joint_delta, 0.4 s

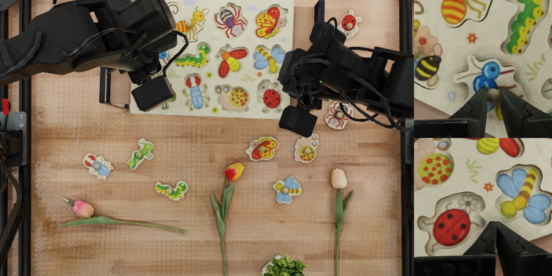R joints -18 79 57 -35 0 0, 119 -128 164, 19 52 -83, 94 -34 1, 0. L joints 24 101 86 -62 0 0, 157 117 172, 11 -23 -97, -91 -42 0, 11. Camera 3 5 871, 1 1 -100, 0 -100 -1

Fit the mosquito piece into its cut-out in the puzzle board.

L501500487512501498489
